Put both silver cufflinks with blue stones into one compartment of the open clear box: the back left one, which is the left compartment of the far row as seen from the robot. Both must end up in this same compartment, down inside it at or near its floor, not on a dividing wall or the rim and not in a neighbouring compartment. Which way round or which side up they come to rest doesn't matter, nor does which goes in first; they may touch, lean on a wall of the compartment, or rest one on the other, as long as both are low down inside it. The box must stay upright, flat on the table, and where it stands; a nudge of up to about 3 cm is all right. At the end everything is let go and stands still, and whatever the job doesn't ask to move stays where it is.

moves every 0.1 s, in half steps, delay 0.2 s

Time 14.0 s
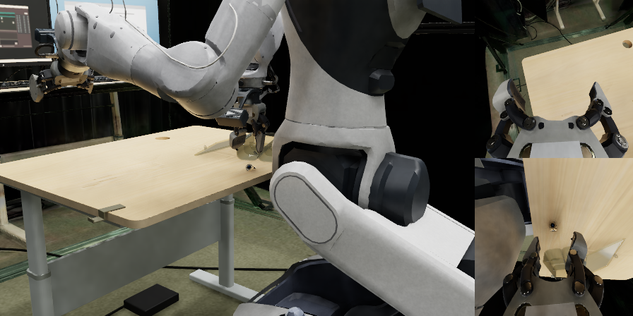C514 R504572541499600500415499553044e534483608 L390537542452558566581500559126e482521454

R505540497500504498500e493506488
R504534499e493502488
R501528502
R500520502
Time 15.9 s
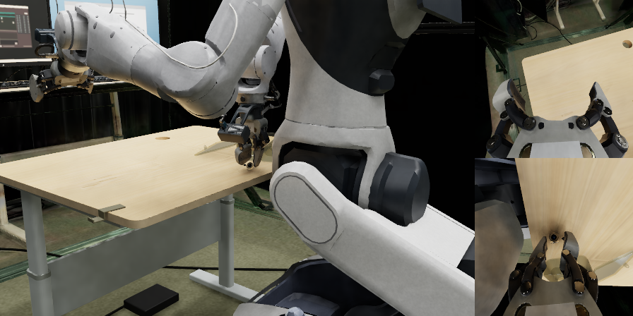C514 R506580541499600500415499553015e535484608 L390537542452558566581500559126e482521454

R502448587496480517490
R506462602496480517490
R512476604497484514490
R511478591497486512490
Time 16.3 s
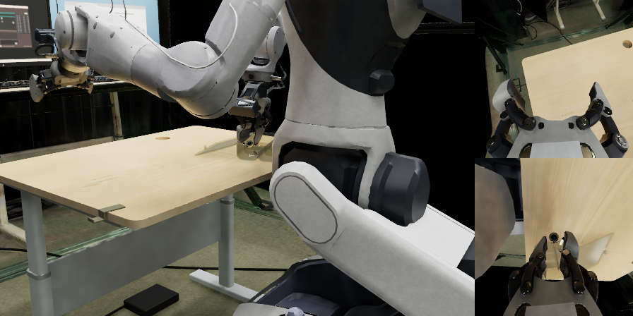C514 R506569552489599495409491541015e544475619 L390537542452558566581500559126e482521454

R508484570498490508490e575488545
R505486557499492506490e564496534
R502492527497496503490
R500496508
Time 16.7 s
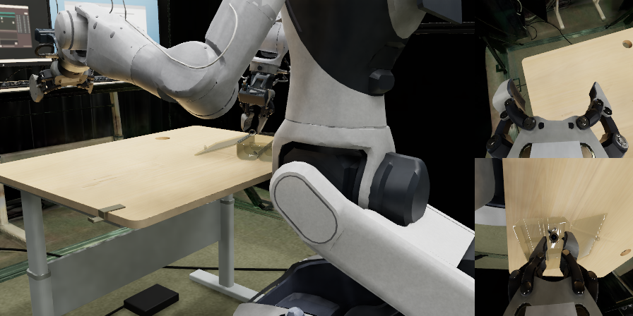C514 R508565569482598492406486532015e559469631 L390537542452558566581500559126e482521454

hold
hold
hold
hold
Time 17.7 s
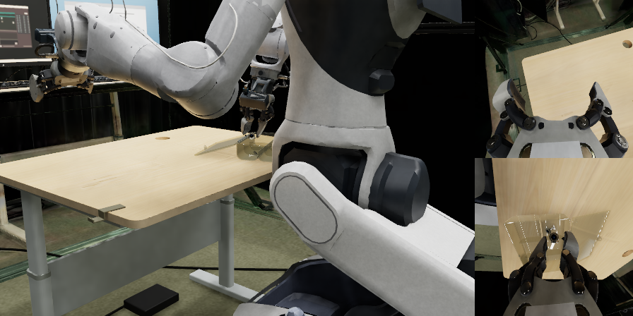C514 R507570571480598491407484532015e562472633 L390537542452558566581500559126e482521454

R500526500
R500518500
R500508500500500500514
R500504498500500498509
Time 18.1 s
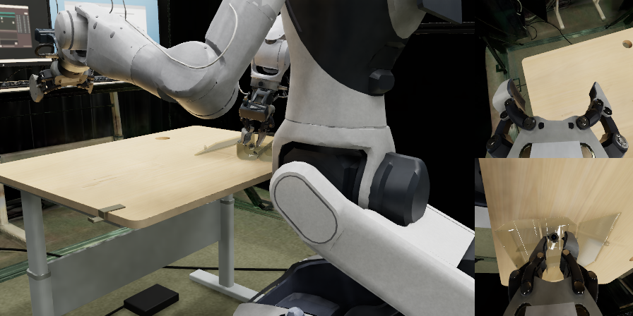C514 R507576571480598491407484533015e561476632 L390537542452558566581500559126e482521454

R500502500500500500507e504510501
Re504510501
hold
hold
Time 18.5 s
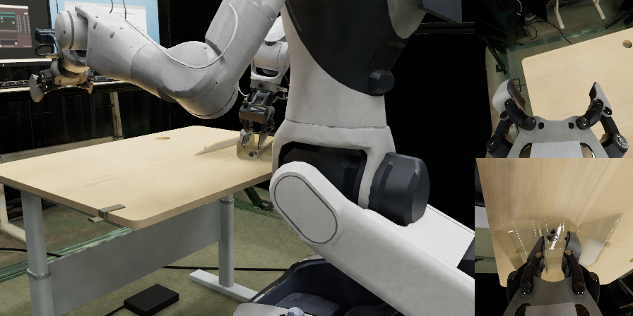C514 R507577571480598491407484533024e561477632 L390537542452558566581500559126e482521454

hold
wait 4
R500476500
R500454500
R494434501500500500512
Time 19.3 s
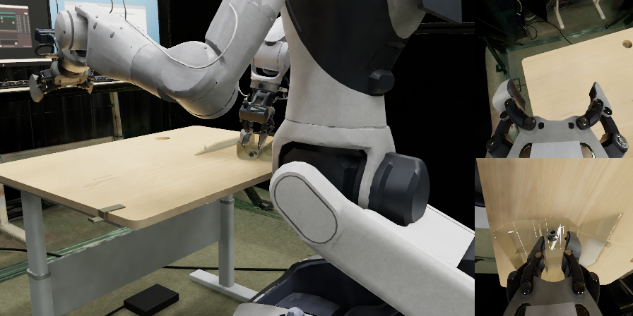C514 R508576571481598491407485533024e561476632 L390537542452558566581500559126e482521454

R496430501500500500512
R493440502501500504518
R496456501501500502512e515490506
R498478501500500500507e509500504
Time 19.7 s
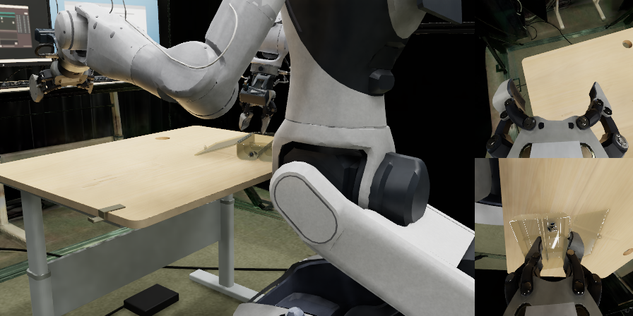C514 R508565571482598491407486533036e563471633 L390537542452558566581500559126e482521454

R496492499
hold
hold
hold
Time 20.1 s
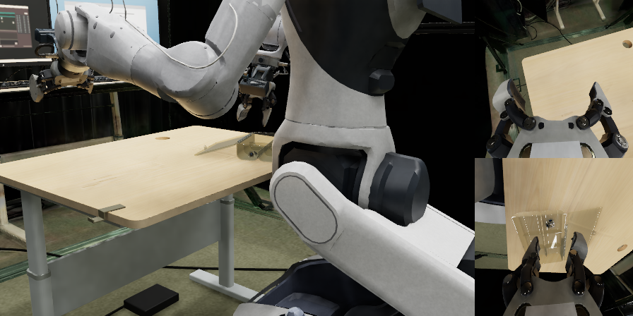C514 R508560571481598491407485533045e565470634 L390537542452558566581500559126e482521454

hold
hold
hold
hold
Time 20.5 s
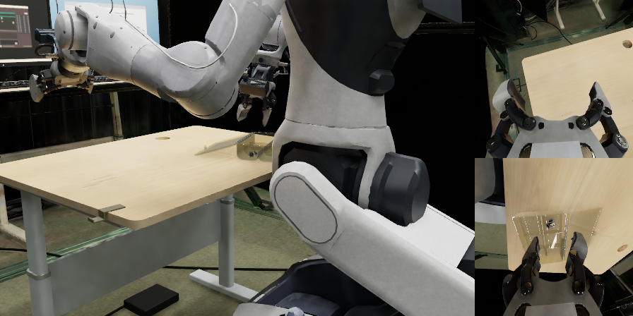C514 R508560571481598491407485533045e565470634 L390537542452558566581500559126e482521454

hold
hold
hold
hold
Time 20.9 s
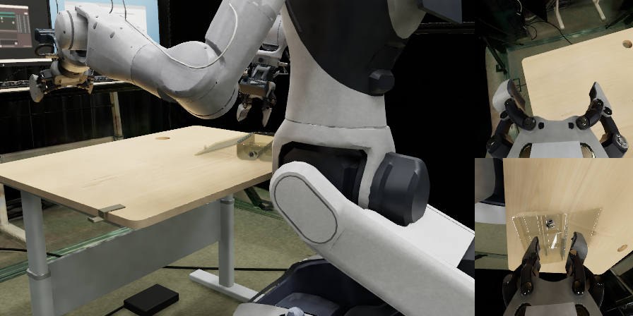C514 R507560571481598491407485533045e565470634 L390537542452558566581500559126e482521454

hold
hold
hold
hold
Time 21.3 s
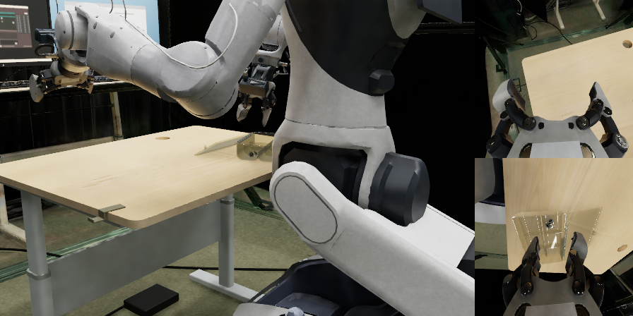C514 R507560571481598491407485533045e565470634 L390537542452558566581500559126e482521454

done
